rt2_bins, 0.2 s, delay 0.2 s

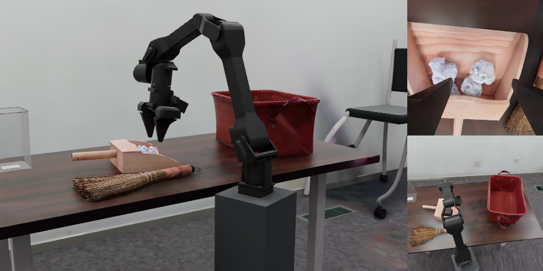R 361 -25 90, 5 13 -99, -92 40 1, 75. Camera -568 901 338, 62 -76 -19, -78 -63 0

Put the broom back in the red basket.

0 101 135 125 139 120 136 32
